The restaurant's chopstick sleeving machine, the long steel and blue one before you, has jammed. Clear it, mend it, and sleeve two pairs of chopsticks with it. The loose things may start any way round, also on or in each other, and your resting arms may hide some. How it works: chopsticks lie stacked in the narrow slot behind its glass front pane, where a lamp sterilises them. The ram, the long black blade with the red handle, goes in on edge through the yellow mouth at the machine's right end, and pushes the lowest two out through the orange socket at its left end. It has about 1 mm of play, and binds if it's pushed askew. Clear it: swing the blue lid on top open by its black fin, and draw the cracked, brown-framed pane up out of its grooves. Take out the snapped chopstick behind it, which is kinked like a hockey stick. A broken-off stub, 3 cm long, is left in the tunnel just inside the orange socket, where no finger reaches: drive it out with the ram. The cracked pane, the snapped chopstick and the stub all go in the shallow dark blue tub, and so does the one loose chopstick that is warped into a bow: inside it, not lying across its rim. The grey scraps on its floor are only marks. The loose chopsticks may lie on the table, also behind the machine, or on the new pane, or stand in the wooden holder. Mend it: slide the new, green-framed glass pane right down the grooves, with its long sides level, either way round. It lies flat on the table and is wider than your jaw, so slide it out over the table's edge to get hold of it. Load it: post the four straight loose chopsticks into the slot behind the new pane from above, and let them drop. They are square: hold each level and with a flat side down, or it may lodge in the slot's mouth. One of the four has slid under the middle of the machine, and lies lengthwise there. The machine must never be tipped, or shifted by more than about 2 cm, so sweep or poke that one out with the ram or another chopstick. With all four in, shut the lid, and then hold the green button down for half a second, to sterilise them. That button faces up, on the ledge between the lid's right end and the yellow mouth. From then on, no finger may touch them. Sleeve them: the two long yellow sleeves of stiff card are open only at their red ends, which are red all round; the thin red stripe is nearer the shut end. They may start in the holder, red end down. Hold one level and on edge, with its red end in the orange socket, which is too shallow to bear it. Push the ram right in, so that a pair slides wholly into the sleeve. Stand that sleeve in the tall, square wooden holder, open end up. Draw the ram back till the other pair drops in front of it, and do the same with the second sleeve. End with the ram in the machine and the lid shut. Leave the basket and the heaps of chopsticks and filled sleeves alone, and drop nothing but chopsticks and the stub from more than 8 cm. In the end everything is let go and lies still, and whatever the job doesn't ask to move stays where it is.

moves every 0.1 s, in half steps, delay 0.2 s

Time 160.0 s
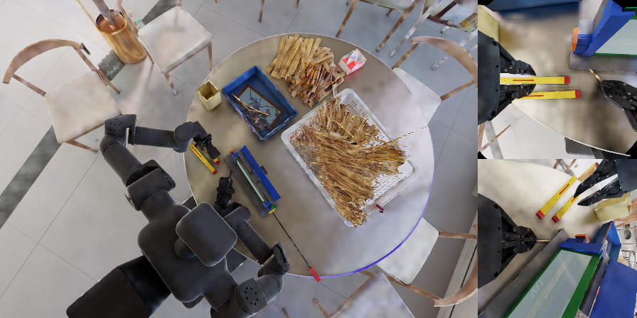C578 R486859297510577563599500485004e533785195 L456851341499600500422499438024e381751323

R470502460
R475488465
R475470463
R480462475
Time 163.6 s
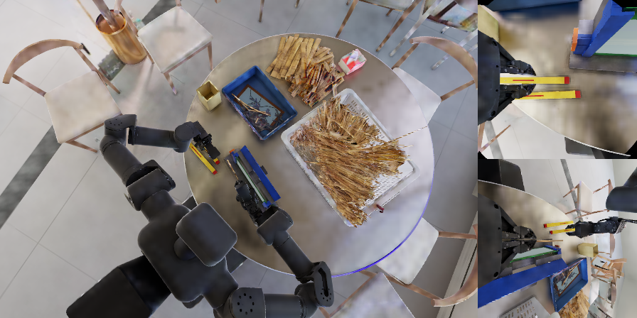C578 R501817290469574559587497550004e563754183 L456851341499600500422499438024e381751323

R573506515494494500496e504490493
R566506509494494498496e504492495
R548502508496498499496e503494497
R520500502e502498499
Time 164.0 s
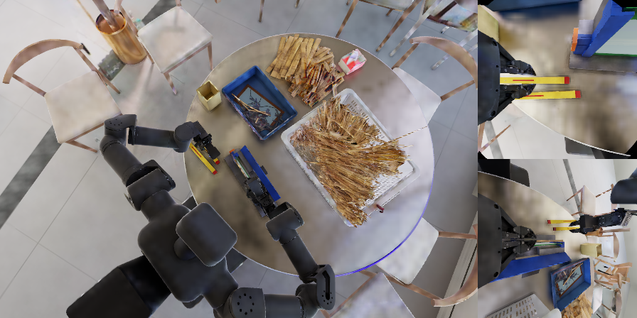C578 R513818293465577554583499555004e564753183 L456851341499600500422499438024e381751323

R508500500
hold
hold
hold
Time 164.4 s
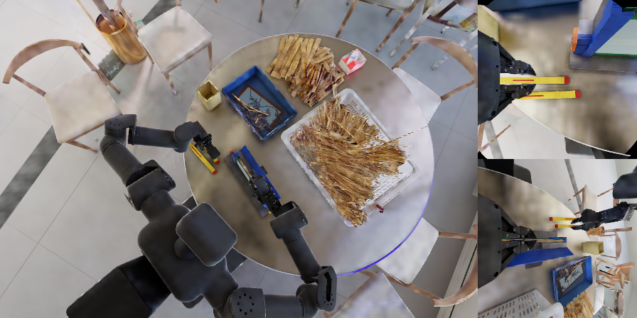C578 R516818293465577553584500555004e564753183 L456851341499600500422499438024e381751323

hold
R496506507
R490510514
R483514516
R483516514
R489510507
R495504503
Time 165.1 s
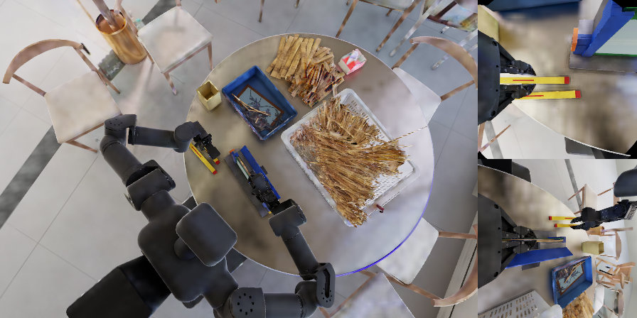C578 R514820296465577553584500555004e563754185 L456851341499600500422499438024e381751323

R499502502500500500520
R498502501500500500520
R498500499500500500516
R498500499500500500507
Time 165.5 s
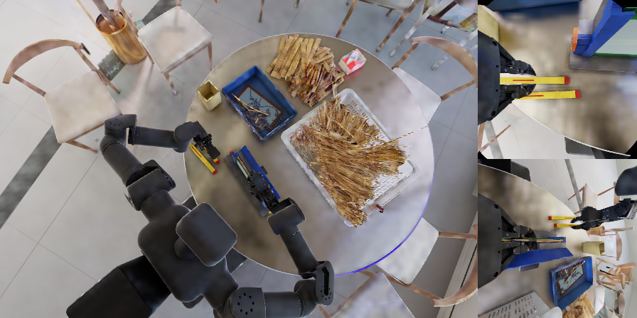C578 R514821297465577553584500555017e563755186 L456851341499600500422499438024e381751323

hold
hold
hold
hold
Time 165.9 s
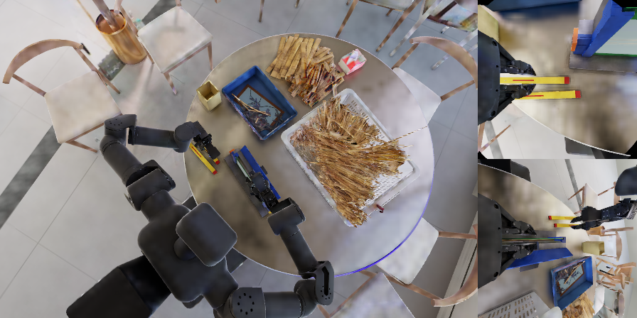C578 R514821297465577553584500555023e563755186 L456851341499600500422499438024e381751323

R498488499
R498474499
R503464505
R507462506
R505476504
R505490504
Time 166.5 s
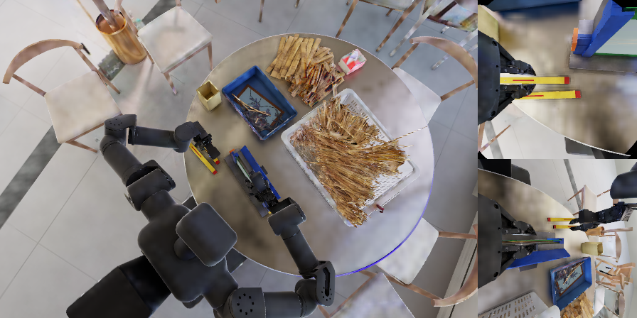C578 R513816296465577553584501555023e564754186 L456851341499600500422499438024e381751323

R504498501
R504498501
R504498501
R504498501
R504498501
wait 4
R504494499495500496516
R506486500490500493516
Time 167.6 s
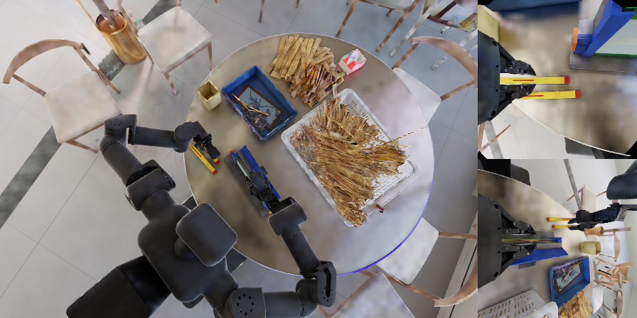C578 R513814297465577553584500555023e564752188 L456851341499600500422499438024e381751323

R521470515487498494512
R535464523482498497505
R554472537488500505500
R555484546495500515500
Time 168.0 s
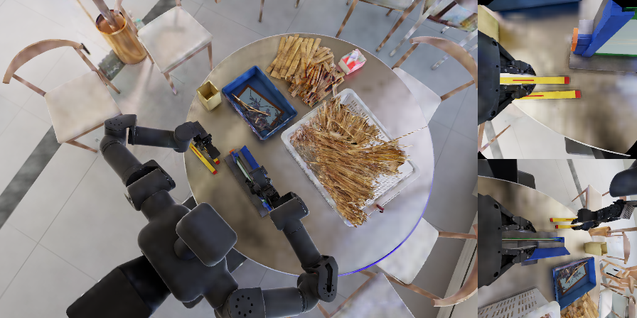C578 R518811297467584543583504555039e565749193 L456851341499600500422499438024e381751323

R548524529497502512500
R526550516498502508500
R500556500
R493552494
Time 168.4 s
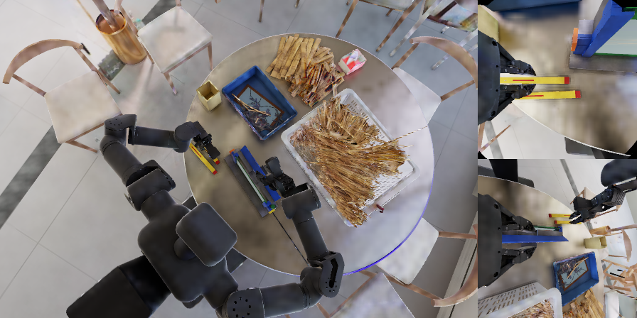C578 R526813304460582542583512555039e566745197 L456851341499600500422499438024e381751323

R483524493503500497500
R480502490505500491500
R479488487508498488500
R477486487510498486500
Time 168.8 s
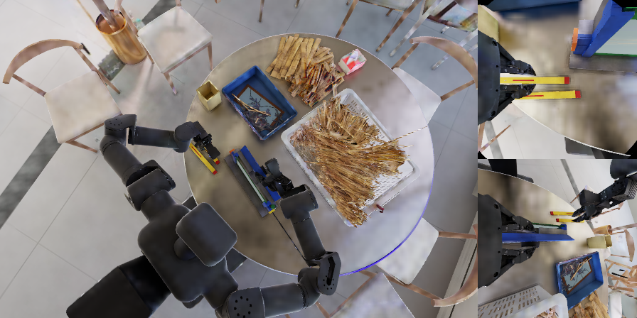C578 R525818303464582544584508554039e565748196 L456851341499600500422499438024e381751323

R474490484511498484500
R472492483511498484500
R468496482511498484500
R468500480511498484500
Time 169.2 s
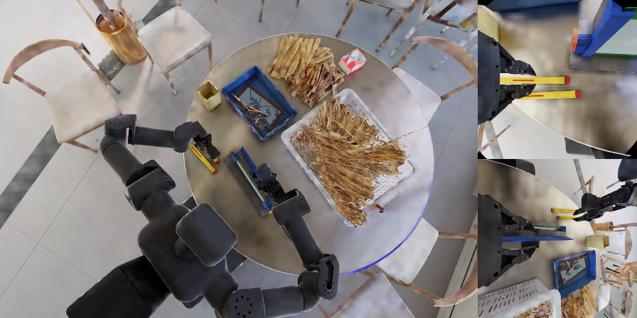C578 R523815301475582551584492554039e565750193 L456851341499600500422499438024e381751323

R466504480511498484500
R468506480511498483500
R467512478509498484500
R469516478509498484500
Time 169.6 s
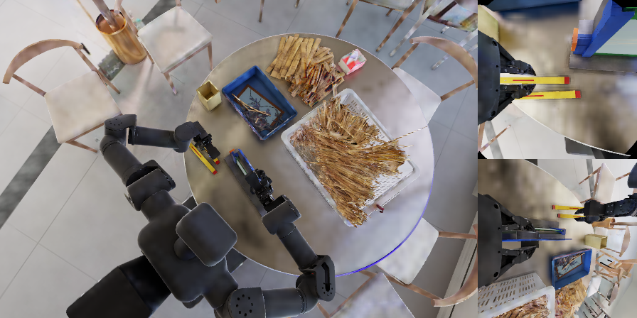C578 R518815298486580559582476552040e564753191 L456851341499600500422499438024e381751323

R468518482509496484500
R466520481509496484500
R469524485511498484500
R469528485511498484500
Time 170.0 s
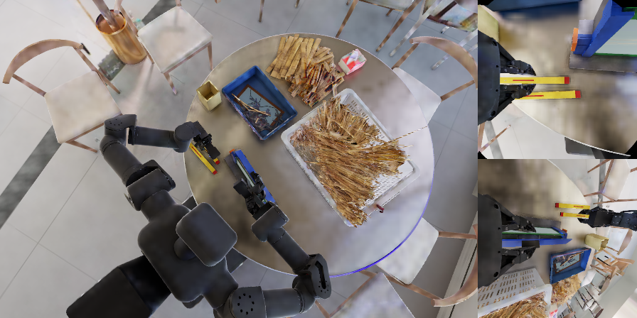C578 R514817295497576565577461550040e561758189 L456851341499600500422499438024e381751323

R474528484508498488500
R477524487504498493500
R485514494
R488506497
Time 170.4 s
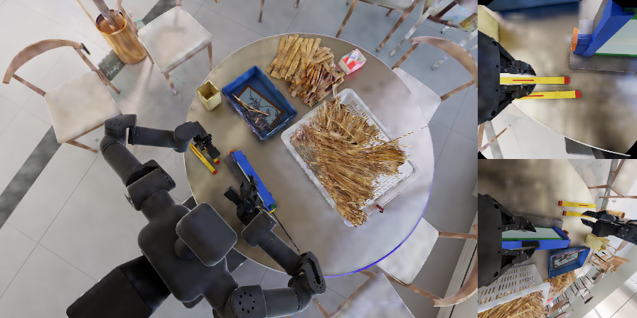C578 R511822293504571570572450547040e559762189 L456851341499600500422499438024e381751323

R492486498
R490472497e505490510
R489462501e506488514
R495460503
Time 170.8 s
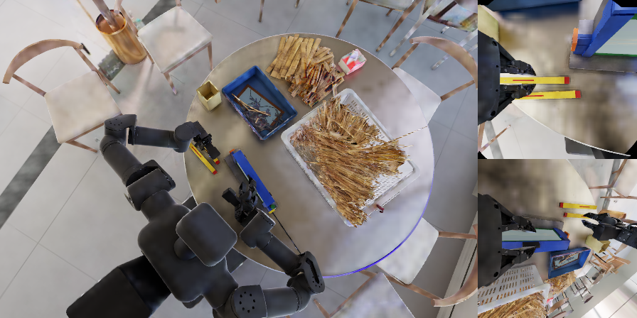C578 R510820292503572569573451548040e558762189 L456851341499600500422499438024e381751323

R495474503
R494490505
R496500501
R496500501
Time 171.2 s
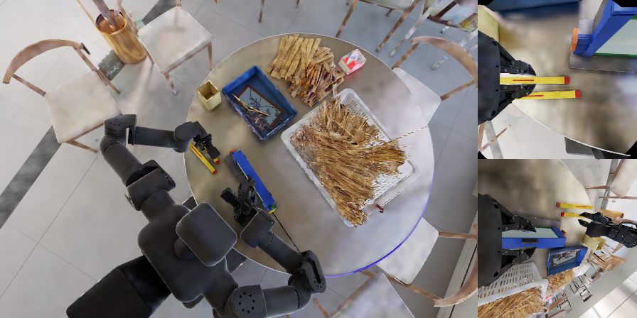C578 R509815292504571570572450547040e559761191 L456851341499600500422499438024e381751323

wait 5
R506502493498498501500e506492493
R523504480493498502500e517476478
R547502462489500503500e530454455
R565496442485500508500e539432432
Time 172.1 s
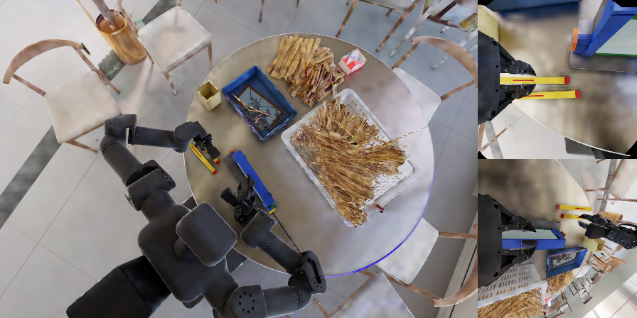C578 R510816290501573568572452550040e561758187 L456851341499600500422499438024e381751323

R576486429483500509500e538414409
R581472418482500511500e528406398
R569458414483500514500e512402389
R563446414488502513500e494406386
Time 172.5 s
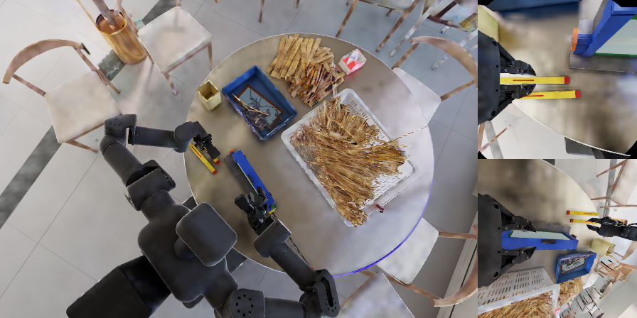C578 R521814275492582557575467557040e566744172 L456851341499600500422499438024e381751323

R543438419491502516500e479416387
R530438428494502515500e466432398
R518442441497502512500e462448416
R509452457500500508500e465464435
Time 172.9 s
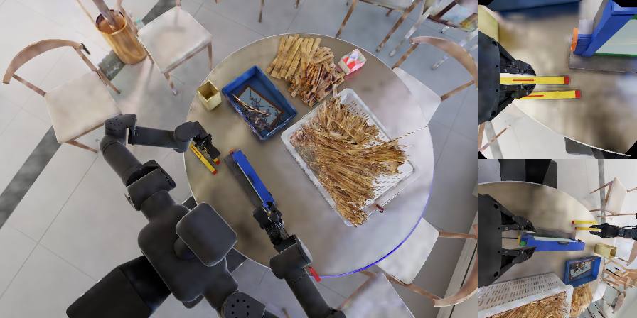C578 R529803258482585550579482559040e564728151 L456851341499600500422499438024e381751323

R505470475501500504500e476480462
R505488491e492492485
hold
hold
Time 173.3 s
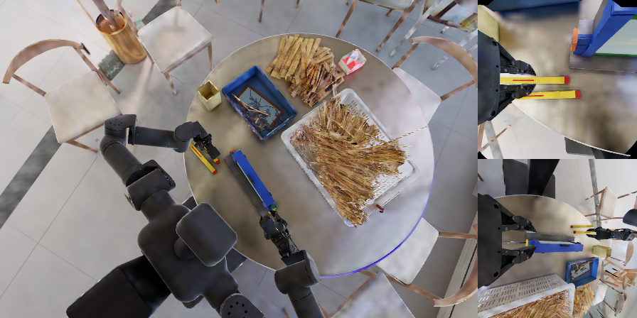C578 R530797252478584549579486559040e559722141 L456851341499600500422499438024e381751323

hold
hold
R505504506499500502500e503502503
R515518519500502506500e507512511
R530542534502504513500e511524520
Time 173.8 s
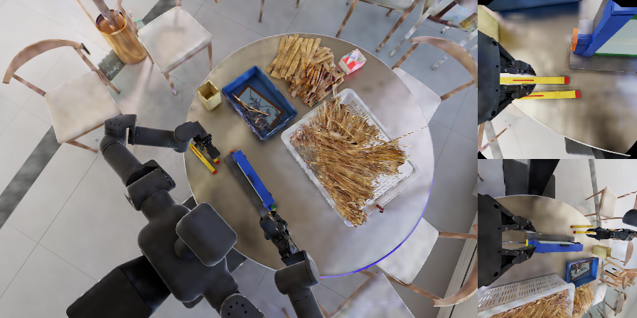C578 R531797252478584549579486559040e559723142 L456851341499600500422499438024e381751323

R537566536501506517500e512536524
R542592527499508516500e511546526
R535606517497506516500e507552525
R525608501495504515500e503550524
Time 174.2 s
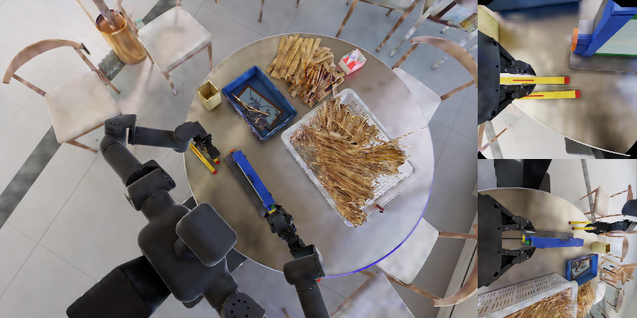C578 R538808260472580553582492556040e561729145 L456851341499600500422499438024e381751323

R514594494495502511500e499544516
R507566490496500507500e499530510
R499528496e499514504
R501508498
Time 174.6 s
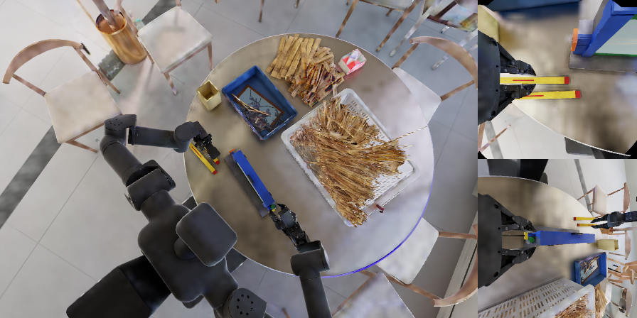C578 R542825260467579551583500555040e561736149 L456851341499600500422499438024e381751323

hold
hold
hold
R496510505500500500460
R493520508500500500460
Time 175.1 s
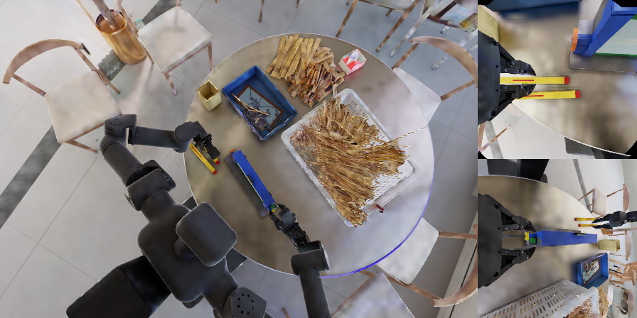C578 R542826260466579551583500555040e561738149 L456851341499600500422499438024e381751323

R491526508500500500471
R493526504500500500490
R493522504
R495518503
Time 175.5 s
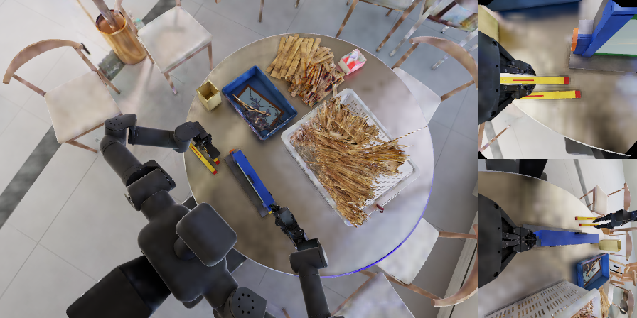C578 R541830262466579551583500555000e562740151 L456851341499600500422499438024e381751323

R496514501
R498512499
R498512499
R500508500
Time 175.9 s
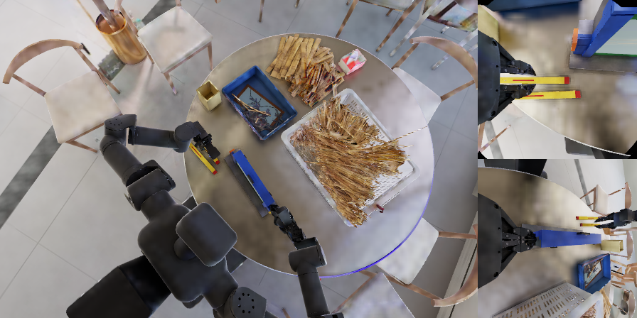C578 R541833262466579551583500555000e562741152 L456851341499600500422499438024e381751323

R500508500
R500510500
R499510498
R499508498
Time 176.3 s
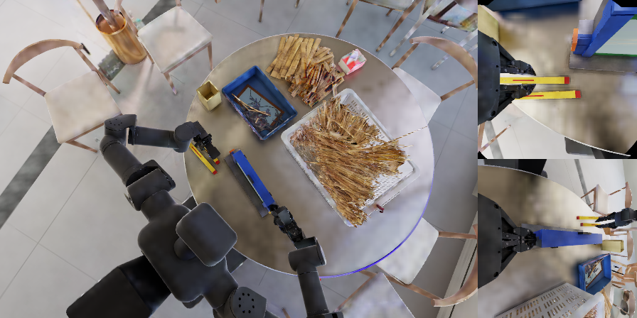C578 R541834262466579551583500555000e562742153 L456851341499600500422499438024e381751323

R499506498
R499506498
R499506496
R499504496
R499504496
R499504498
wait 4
R504482493e500490492
R510448486e497474476
R516434488e496468472
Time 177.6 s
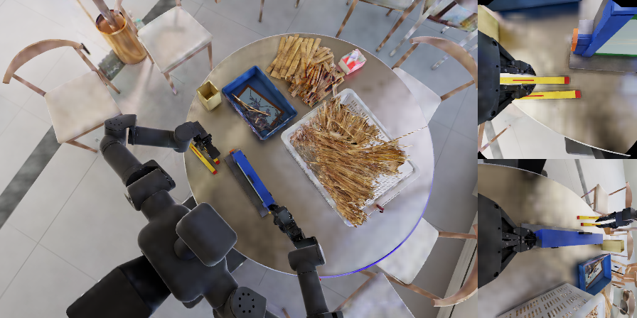C578 R540835262466579551583500555000e561741152 L456851341499600500422499438024e381751323

R514454502e498480485
R507480506
R505490506
R505490506
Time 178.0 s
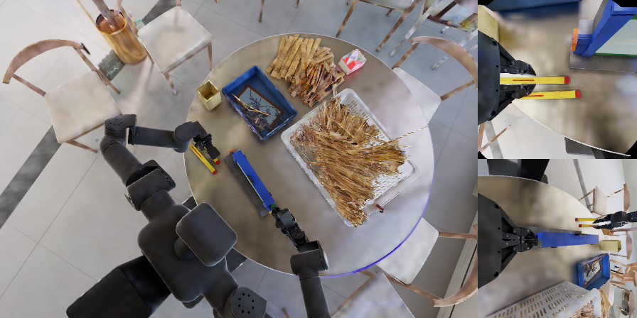C578 R542827259466579550583501555000e561738149 L456851341499600500422499438024e381751323

R505490506
R503492505
R501496502
hold
hold
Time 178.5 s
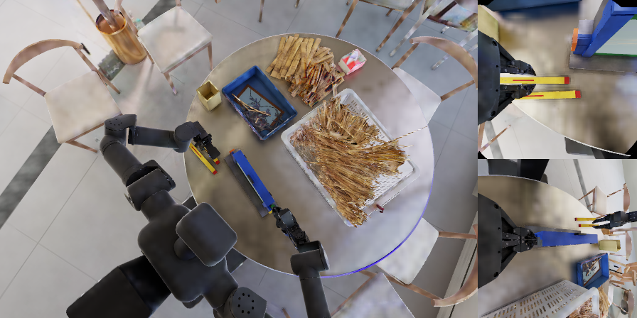C578 R542827260466579551583500555000e561738149 L456851341499600500422499438024e381751323

hold
Re499502502
R501498502e500504500
R501500502e496508499
R505500504502498499500e495512496
R507500506504498499500e492516493
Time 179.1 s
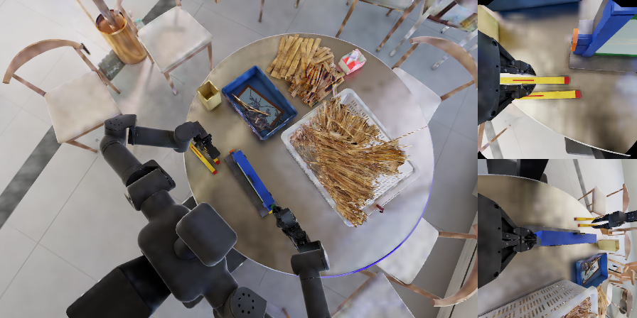C578 R543826260467579551583500555000e561739148 L456851341499600500422499438024e381751323

R510500503504498501500e488520490
R512500502506498502500e485522487
R517502499504500499500e484522485
R522506490503500497500e480522482
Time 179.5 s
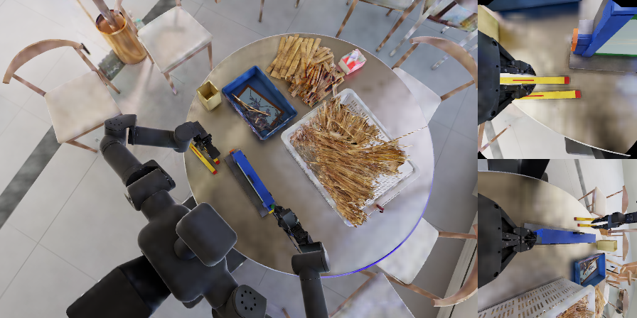C578 R545825261466577553582497557000e558742147 L456851341499600500422499438024e381751323

R527506485e477522479
R534510477501502498500e476522476
R539514468499502496500e473520473
R542516456497502495500e469516470
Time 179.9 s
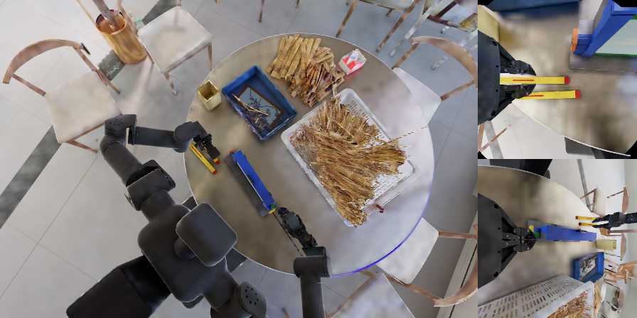C578 R551826258468577554582494557000e554745143 L456851341499600500422499438024e381751323

R545520447495504494500e468512468
R550524436493506494500e466508467
R552526424490504493500e467506465
R553526412486504492500e465502464
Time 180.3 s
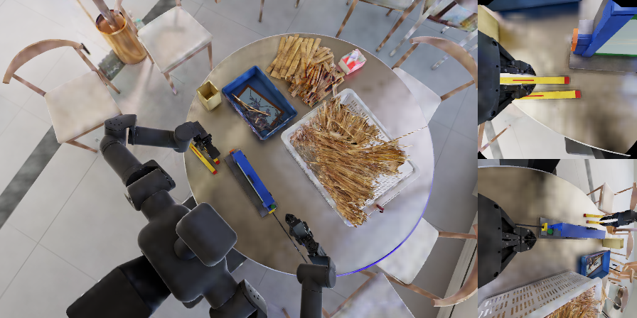C578 R560829248472580553582491557000e549748137 L456851341499600500422499438024e381751323

R551526405484506491500e465496464
R550526396482506490500e467492465
R548522389481504492500e469488466
R547518385479504492500e470486468
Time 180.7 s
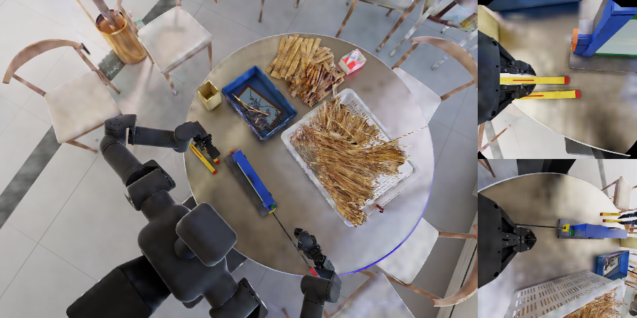C578 R572833229480588544582491556000e542747130 L456851341499600500422499438024e381751323

R545516384478506491500e471482471
R537512388477504493500e474482474
R534506391479504494500e478480477
R532502399481504494500e479480479
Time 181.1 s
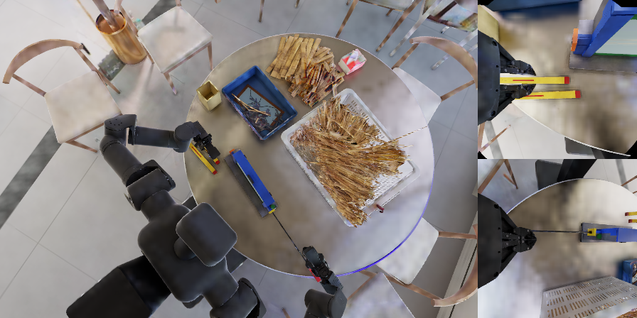C578 R581836207486594530583495556000e537744125 L456851341499600500422499438024e381751323

R525500407481502494500e482480482
R521498421483502495500e486482485
R515498436486502498500e489486488
R510498451490502499500e492490491
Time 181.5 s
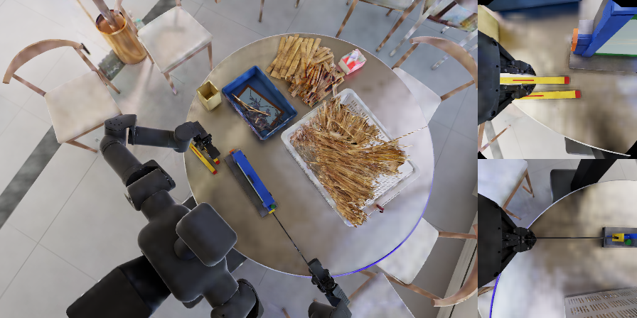C578 R586836189490598517583498556000e534740121 L456851341499600500422499438024e381751323

R507498469494502498500e493494494
R503500484e495498496
R500502494
R501500496
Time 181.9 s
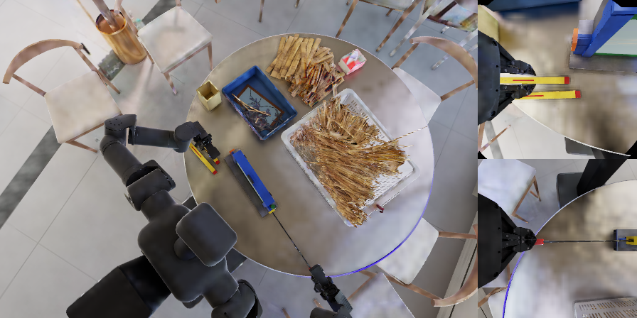C578 R588835183491599513583500555000e533739120 L456851341499600500422499438024e381751323

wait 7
R499510502500500500534
R501520504500498500534
R502528507500498500527
R504528507500498500511
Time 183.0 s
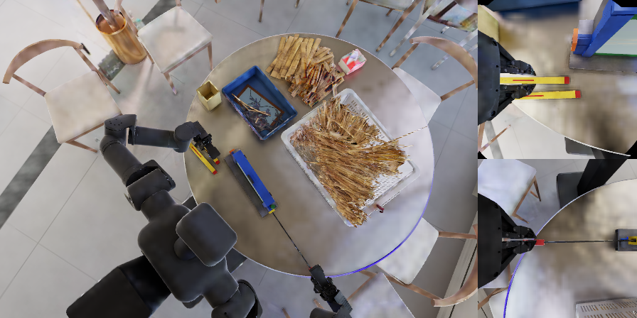C578 R588837183491599513583500555023e534738121 L456851341499600500422499438024e381751323

R503524505
R503518505
R501516502
R501512502
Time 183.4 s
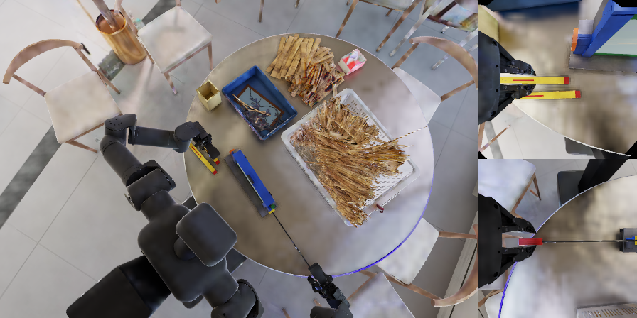C578 R589843183491599513583500556033e537738122 L456851341499600500422499438024e381751323

R501510502
R501508504
R499508502
R501508502
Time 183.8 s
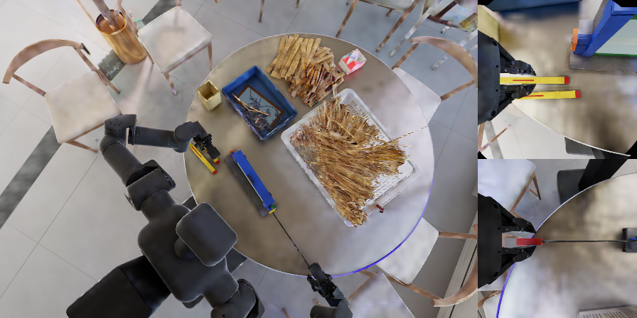C578 R589845183491599513583500556033e539737123 L456851341499600500422499438024e381751323

R501508502
R501504502500498500478
R501500502500498500478
R503498503501500498484
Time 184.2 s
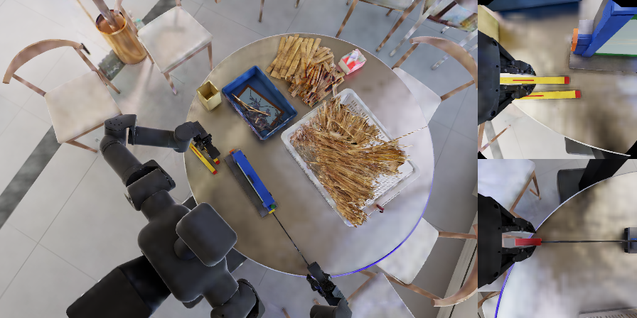C578 R588847183491599512583501556029e539737124 L456851341499600500422499438024e381751323

R501498502501500498492
R499498502500500500492
R499500502500500500493
hold
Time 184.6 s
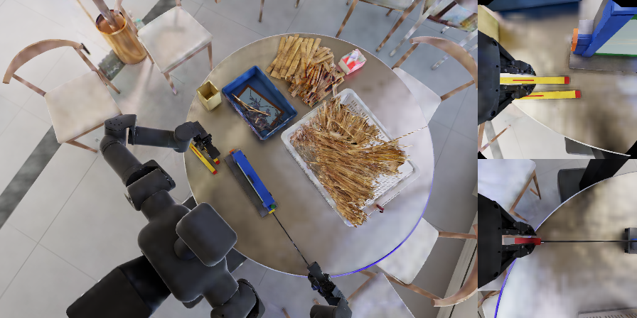C578 R589846184491599512583500556020e540737124 L456851341499600500422499438024e381751323

hold
hold
hold
L500512500500500500518
L498522499500500500518
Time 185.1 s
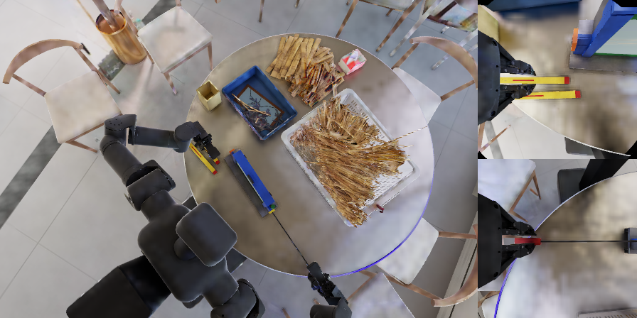C578 R589847184491599512583500556020e540737124 L456851341499600500422499438024e381752322

L499532498499498498514
L501534498501498498505
L499532498
L503530497
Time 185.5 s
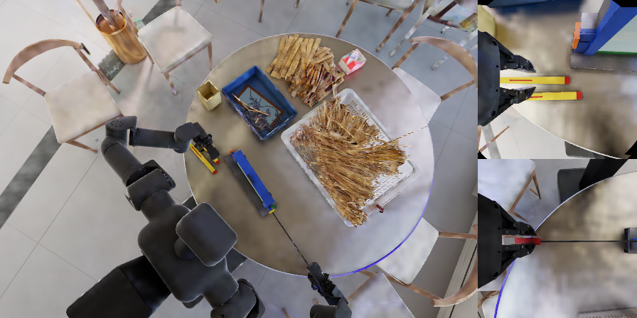C578 R589846184491599513583500556020e540737124 L455856341500600500422500437041e382754321

L502526499
L502522499
L502512501498500499460
L502504501498500499460
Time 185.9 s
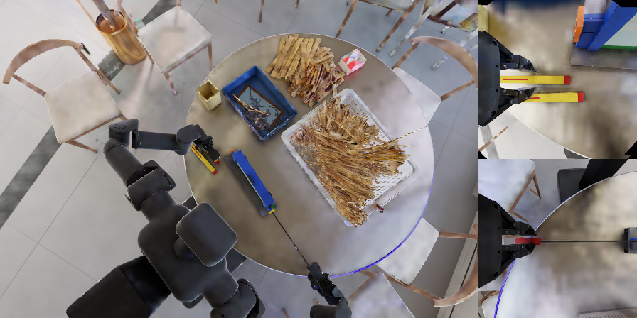C578 R589846184491599513583500556020e540737124 L455861341500600500422500437042e383758320

L502500501500500500470
L502500499500500500480
L502500499500500500480
L502500499500500500480
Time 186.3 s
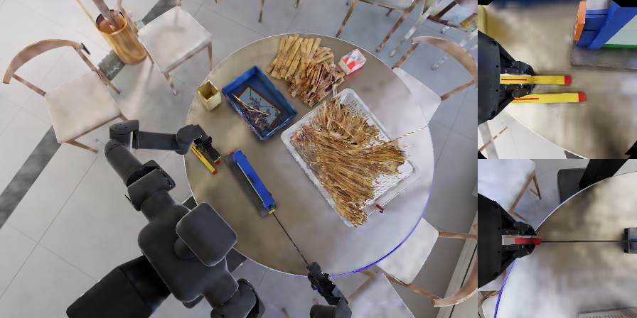C578 R589846184491599513583500556020e540737124 L455862341500600500422500437021e383758320

L500488500
L500478500
L498456501
L496440499
L498450499
